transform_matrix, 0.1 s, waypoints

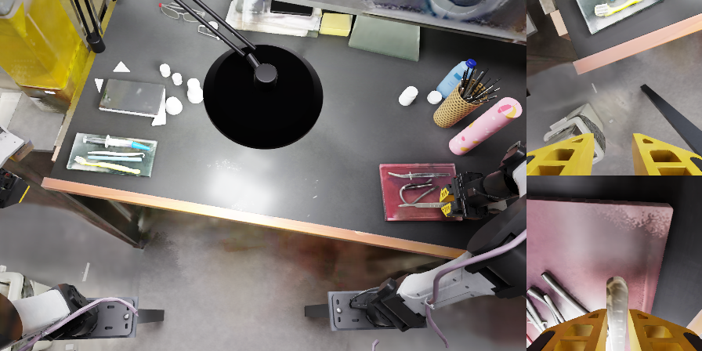R 228 -495 49, 4 17 -98, -100 1 -3, 12. L 240 415 169, 22 -14 -97, -50 -86 1, 23. Camera 1 -1 873, 34 -7 -94, -3 -100 7
right matrix: -0.005 -0.999 0.036 0.228 -0.985 0.011 0.174 -0.495 -0.174 -0.035 -0.984 0.049; gripper: 0.012
left matrix: 0.835 -0.505 0.218 0.240 -0.485 -0.863 -0.140 0.415 0.259 0.011 -0.966 0.169; gripper: 0.023

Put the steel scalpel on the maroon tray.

right matrix: -0.005 -1.000 0.006 0.228 -0.983 0.006 0.185 -0.498 -0.185 -0.005 -0.983 0.034; gripper: 0.009
left matrix: 0.834 -0.507 0.218 0.240 -0.489 -0.862 -0.136 0.415 0.257 0.007 -0.966 0.168
